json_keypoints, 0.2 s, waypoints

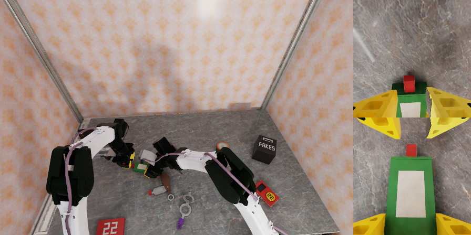R 372 129 19, 16 68 -71, 97 -24 -1, 44. L 397 217 42, -4 -19 -98, 97 -24 0, 27. Camera -49 8 800, 69 -3 -72, -6 -100 -1
{"right": {"points": [352.7, 47.4, 104.6, 341.2, 136.9, 19.2, 403.2, 121.7, 18.9]}, "left": {"points": [401.8, 239.1, 159.4, 419.4, 210.8, 41.8, 374.0, 222.3, 41.6]}}

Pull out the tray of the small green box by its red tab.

{"right": {"points": [353.1, 48.2, 105.4, 346.2, 135.9, 19.4, 398.7, 122.7, 18.8]}, "left": {"points": [400.1, 234.5, 137.5, 414.7, 207.2, 19.3, 370.3, 218.4, 20.1]}}
